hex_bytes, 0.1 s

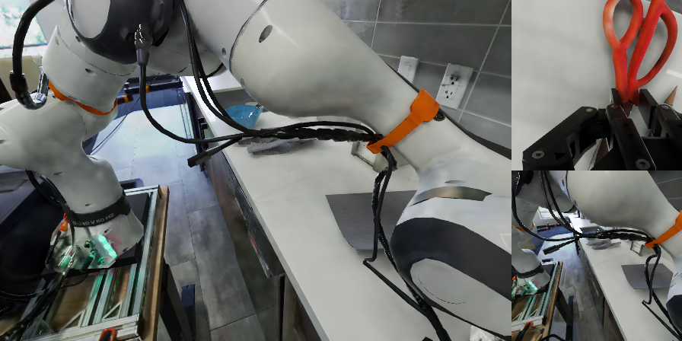R 233 451 96, 0 100 2, -60 -2 80, 24. Camera 475, -2 55 84, 100 4 0

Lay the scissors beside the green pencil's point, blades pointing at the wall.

8018038058027F97FBFFE
